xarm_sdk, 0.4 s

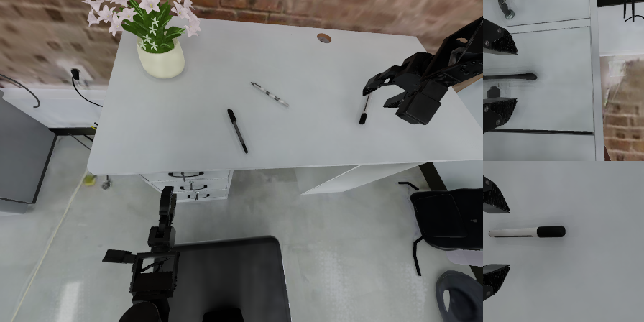R 480 -478 56, 36 -19 -91, 56 83 5, 36. L 289 150 -172, 98 -6 -17, 17 -5 98, 23. Camera 146 5 413, 38 -15 -91, -9 -99 12
right.set_servo_cartesian([480.0, -477.8, 56.2, 177.0, 23.9, 144.9])
right.set_gripper_position(370)
left.set_servo_cartesian([289.5, 149.5, -171.7, 99.8, -2.3, 86.0])
left.set_gripper_position(233)

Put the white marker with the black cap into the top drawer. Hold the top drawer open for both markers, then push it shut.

right.set_servo_cartesian([483.1, -478.9, 50.8, 180.2, 24.8, 148.2])
right.set_gripper_position(350)
left.set_servo_cartesian([294.1, 136.4, -177.8, 99.4, 0.2, 86.5])
left.set_gripper_position(228)
